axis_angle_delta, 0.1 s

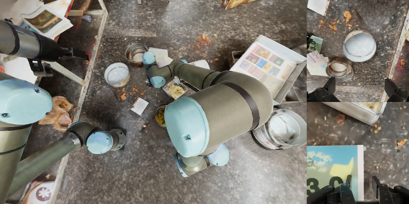R 465 62 22, 0 0 -100, -93 37 0, 39. L 373 366 428, 48 -1 -88, 1 100 -1, 88. Camera 79 -13 783, 28 7 -96, 7 -100 -5

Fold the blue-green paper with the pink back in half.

right position: -0.1 0.0 -0.3; rotation: -0.30 0.55 0.78 0.1; gripper: 3.9
